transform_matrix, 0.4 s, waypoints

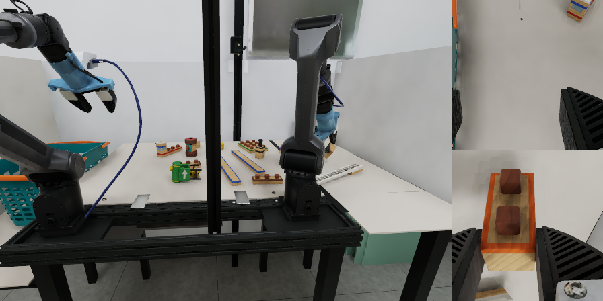R 276 -517 77, 37 -44 -82, 48 -66 57, 31. L 218 272 235, 66 -7 -75, -9 -100 1, 59. Camera -494 -54 318, 95 -8 -31, -9 -100 0
right matrix: 0.790 0.485 0.375 0.276 0.612 -0.661 -0.435 -0.517 0.037 0.573 -0.819 0.077; gripper: 0.031
left matrix: 0.745 -0.094 0.661 0.218 -0.064 -0.995 -0.070 0.272 0.665 0.010 -0.747 0.235; gripper: 0.059

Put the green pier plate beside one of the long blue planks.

right matrix: 0.846 0.157 0.510 0.274 0.417 -0.791 -0.448 -0.519 0.333 0.591 -0.735 0.077; gripper: 0.000
left matrix: 0.744 -0.095 0.661 0.218 -0.065 -0.995 -0.070 0.272 0.665 0.010 -0.747 0.235; gripper: 0.060
